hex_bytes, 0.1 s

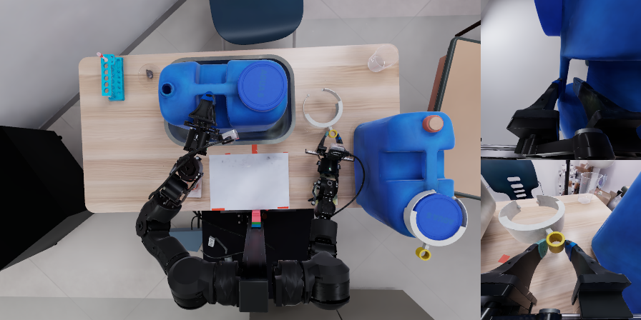R 269 1140 62, 17 36 92, 98 -1 -18, 28. L -112 820 146, 26 3 96, 1 100 -3, 16. Camera 1214, -4 100 -3, 100 4 0

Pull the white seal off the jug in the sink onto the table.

7B180181B7FE7F77FDFFF7FA8007FE800800800FFF
